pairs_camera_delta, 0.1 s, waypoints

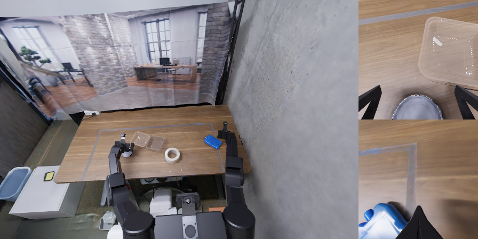R 344 118 1345, -21 -4 98, 97 7 21, 0. L -420 202 1271, 10 -7 99, 99 10 -9, 99. Camera 1156, -1 -66 -75

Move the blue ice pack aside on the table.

R: position x=+8 y=+13 z=+23 rotation rx=-2.5 ry=+0.6 rz=+0.1 | L: position x=+3 y=+14 z=+11 rotation rx=-1.7 ry=+0.2 rz=+0.1 grip=-1
